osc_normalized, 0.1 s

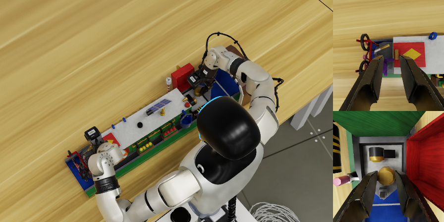R 309 -200 67, 2 37 -93, 100 -5 1, 28. L 310 203 150, 59 -2 -81, -6 -100 -1, 24. Camera -308 417 1554, 37 -29 -88, -62 -79 0

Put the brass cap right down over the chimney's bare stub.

[-0.018, 0.035, 0.109, 0.029, -0.035, 0.053, 0.57, 0.000, 0.000, 0.000, 0.000, 0.000, 0.000, 0.42]
